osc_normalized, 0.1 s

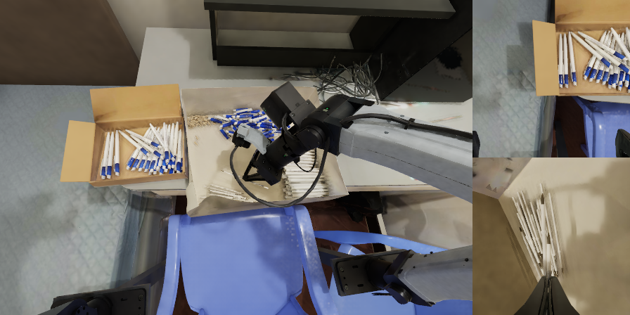R 260 -28 82, -22 59 -78, 72 -44 -54, 3. L 277 384 296, 45 0 -89, 2 -100 1, 98. Camera 153 35 530, 33 -8 -94, -11 -99 5

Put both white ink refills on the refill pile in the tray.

[0.004, 0.064, -0.034, 0.017, -0.007, 0.048, 1.00, 0.000, 0.000, 0.000, 0.000, 0.000, 0.000, -1.00]
